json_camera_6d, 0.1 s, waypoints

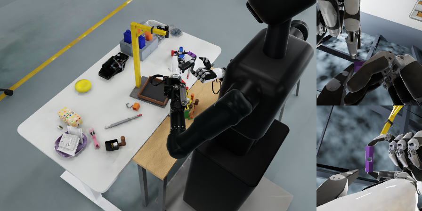R 183 -212 1259, -54 -65 -54, -73 67 -8, 33, tips -15 117 192, -16 177 201, -26 128 150, -48 134 143, -69 139 137. L 155 -236 1248, 72 -69 8, -55 -50 67, 48, tips 58 121 193, 60 191 202, 60 135 146, 80 139 136, 101 145 128. Camera 1143, 0 -62 -78
{"right": {"position": [0.183, -0.212, 1.259], "rotation": [-0.413, -0.352, 0.840, -0.734, 0.675, -0.078], "gripper": 0.033, "thumb": [-0.015, 0.117, 0.192], "index": [-0.016, 0.177, 0.201], "middle": [-0.026, 0.128, 0.150], "ring": [-0.048, 0.134, 0.143], "little": [-0.069, 0.139, 0.137]}, "left": {"position": [0.155, -0.236, 1.248], "rotation": [0.415, 0.527, 0.742, -0.554, -0.501, 0.665], "gripper": 0.048, "thumb": [0.058, 0.121, 0.193], "index": [0.060, 0.191, 0.202], "middle": [0.060, 0.135, 0.146], "ring": [0.080, 0.139, 0.136], "little": [0.101, 0.145, 0.128]}}

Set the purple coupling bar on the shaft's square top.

{"right": {"position": [0.183, -0.211, 1.259], "rotation": [-0.412, -0.353, 0.840, -0.734, 0.675, -0.077], "gripper": 0.032, "thumb": [-0.015, 0.119, 0.192], "index": [-0.016, 0.175, 0.200], "middle": [-0.026, 0.128, 0.150], "ring": [-0.048, 0.134, 0.143], "little": [-0.069, 0.139, 0.137]}, "left": {"position": [0.155, -0.236, 1.248], "rotation": [0.415, 0.528, 0.741, -0.554, -0.500, 0.666], "gripper": 0.000, "thumb": [0.058, 0.121, 0.193], "index": [0.060, 0.191, 0.202], "middle": [0.060, 0.135, 0.146], "ring": [0.080, 0.139, 0.136], "little": [0.101, 0.145, 0.128]}}
